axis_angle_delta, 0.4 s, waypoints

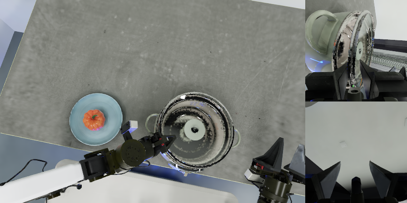R 247 -332 282, 96 -13 24, 3 93 37, 67. L 217 -51 155, 48 -71 -51, 28 -43 86, 21. Camera 168 -6 813, 23 5 -97, 19 -98 0

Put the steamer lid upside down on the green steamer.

right position: 0.0 0.0 0.0; rotation: 0.04 1.00 0.02 0.1; gripper: 6.6
left position: -2.0 3.2 0.5; rotation: 0.78 0.61 0.14 3.4; gripper: 2.0
